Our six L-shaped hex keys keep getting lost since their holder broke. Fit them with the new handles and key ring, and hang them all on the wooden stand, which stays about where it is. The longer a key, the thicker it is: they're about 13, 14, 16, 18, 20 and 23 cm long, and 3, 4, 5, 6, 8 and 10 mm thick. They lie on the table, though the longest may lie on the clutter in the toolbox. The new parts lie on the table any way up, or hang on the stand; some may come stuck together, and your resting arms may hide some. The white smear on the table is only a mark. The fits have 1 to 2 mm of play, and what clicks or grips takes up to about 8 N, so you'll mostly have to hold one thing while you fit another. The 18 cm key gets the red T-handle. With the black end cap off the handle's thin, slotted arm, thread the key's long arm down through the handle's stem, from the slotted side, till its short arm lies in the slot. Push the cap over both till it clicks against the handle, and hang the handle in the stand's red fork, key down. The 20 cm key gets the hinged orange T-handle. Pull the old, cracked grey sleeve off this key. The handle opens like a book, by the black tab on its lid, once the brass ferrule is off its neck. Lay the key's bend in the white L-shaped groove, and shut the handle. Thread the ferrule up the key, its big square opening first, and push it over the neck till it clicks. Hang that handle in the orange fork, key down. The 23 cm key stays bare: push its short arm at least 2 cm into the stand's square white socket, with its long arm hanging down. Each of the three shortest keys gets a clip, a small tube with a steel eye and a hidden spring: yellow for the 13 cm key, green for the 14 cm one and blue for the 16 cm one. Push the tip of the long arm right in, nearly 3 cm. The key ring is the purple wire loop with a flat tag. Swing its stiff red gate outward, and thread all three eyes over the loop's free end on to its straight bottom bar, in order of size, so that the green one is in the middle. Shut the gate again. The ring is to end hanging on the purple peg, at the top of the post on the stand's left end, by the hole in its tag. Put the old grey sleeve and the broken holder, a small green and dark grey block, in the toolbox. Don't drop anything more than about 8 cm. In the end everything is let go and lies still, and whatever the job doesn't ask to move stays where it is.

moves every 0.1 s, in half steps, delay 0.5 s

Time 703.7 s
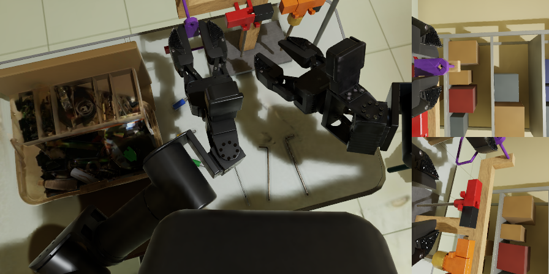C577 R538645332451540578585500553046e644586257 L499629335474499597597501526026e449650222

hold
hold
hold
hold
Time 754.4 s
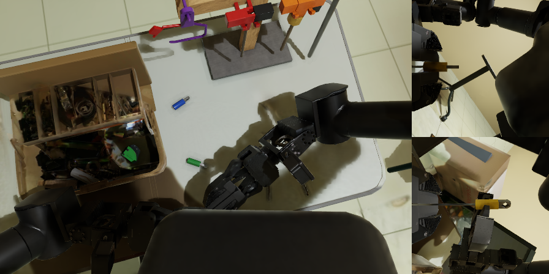C577 R507675250427518434436449557003e613617279 L513659240600500492493549413015e399615207

R503484490
R502488492
R503486490
R504484489
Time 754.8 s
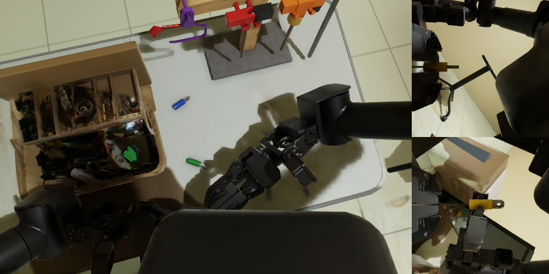C577 R508674249427517434436449557003e615616279 L512659240600500493493549413015e399615207

R502480488
R500500500500500500498
R500500500 L497504501
L497504501
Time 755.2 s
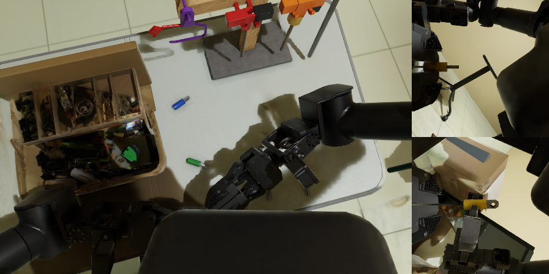C577 R508672248427518434436449557003e616615279 L512659240600501493493549413015e399615207

R501494496
R501494496
R501494496 L500500500501500498516
R501494496 L500500500501500498516
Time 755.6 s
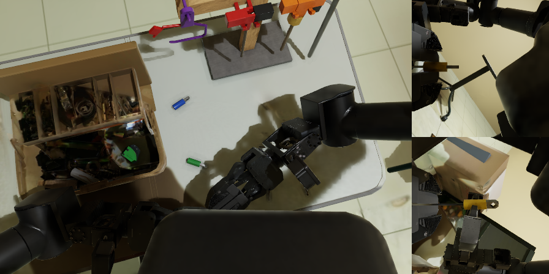C577 R508672248427519434436449557003e617615278 L512659240600500493493549413015e399615207

R501496496 L501500498500500500514
L505490497501500496506
L502494501
hold
hold
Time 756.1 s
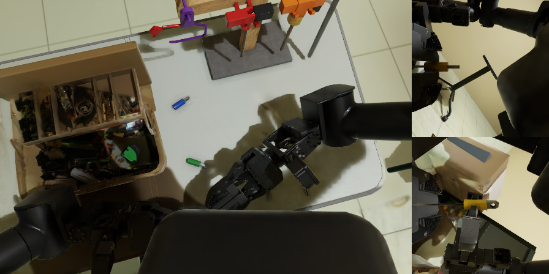C577 R508672248427518434436449557003e617615278 L512660240600501493493549413020e399615207

hold
L489498501
L476498503
L468502507
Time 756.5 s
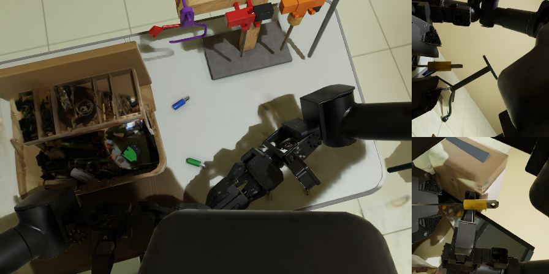C577 R508672248427518434436449557003e617615278 L512660240600500493494549413029e399615207

L468502507499500502500
L476502503
R497500510496504499498 L482498511497498503500
R494500519494510500498 L485496520496496505500
R493500523492512499498 L485494527496496505500
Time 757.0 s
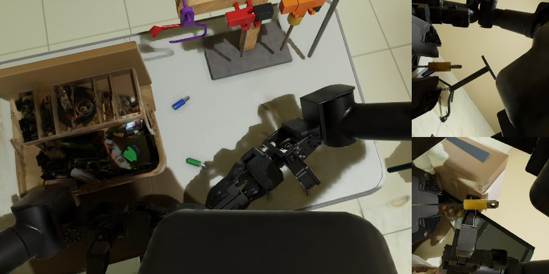C577 R509672248427518434436449557003e617615278 L510659240600499493494550413029e399614207

R493498523492512499498 L483494526496496505500
R492500525492512499498 L483494526496496507500
R493502521494510500498 L484496522496496505500
R494500519494508500498 L488494524496496505500
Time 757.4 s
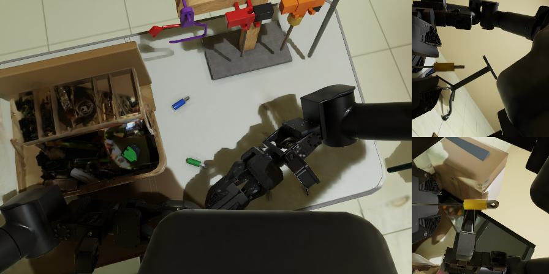C577 R508672249425517436437450560003e617615278 L505659242600501493494549413029e398613206

R492498518494508500498 L490496524496496507500
R493500521494510500498 L489492528496494505500
R494500519492510499498 L489492528496494505500
R494500519492510499498 L489494528496496507500
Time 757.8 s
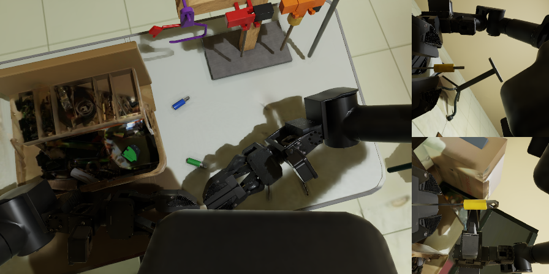C577 R507672254420514441442454567003e617616278 L502657247600504496494546411029e396610206

R494500519494508500498 L491492529496496507500
R495500517494508500498 L492492527496496505500
R492500518494508500498 L490492526496496505500
R492500518494510500498 L489492528496496505500
